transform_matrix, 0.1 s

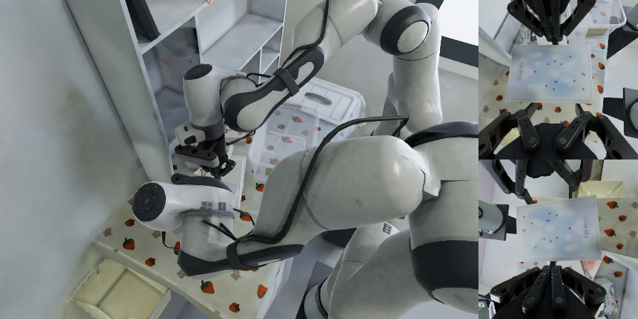R 445 165 222, -16 15 -98, 98 11 -14, 0. L 420 304 208, 2 -36 -93, -98 -17 5, 88. Camera 153 578 989, 28 -53 -80, -89 -46 0
right matrix: -0.085 0.984 -0.156 0.445 0.982 0.109 0.152 0.165 0.167 -0.140 -0.976 0.222; gripper: 0.000
left matrix: 0.178 -0.984 0.017 0.420 -0.916 -0.171 -0.363 0.304 0.360 0.049 -0.932 0.208; gripper: 0.088

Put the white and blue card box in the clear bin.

right matrix: -0.104 0.976 -0.189 0.401 0.964 0.146 0.222 0.106 0.244 -0.160 -0.957 0.242
left matrix: 0.213 -0.977 0.021 0.404 -0.896 -0.204 -0.394 0.194 0.389 0.066 -0.919 0.229; gripper: 0.087
